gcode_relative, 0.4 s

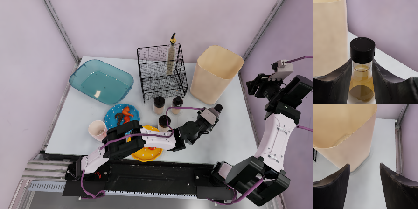R 356 -427 306, 96 10 -27, 10 -100 -1, 45. L 257 -278 213, 69 -69 20, -71 -71 0, 28. Camera -114 -8 864, 51 0 -86, 4 -100 2

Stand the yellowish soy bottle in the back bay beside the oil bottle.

T1 G91 G1 X0.0 Y0.0 Z0.0 A0.0 B0.0 C0.0 S46.3
T2 G91 G1 X3.3 Y0.8 Z31.7 A2.4 B0.9 C0.0 S16.7
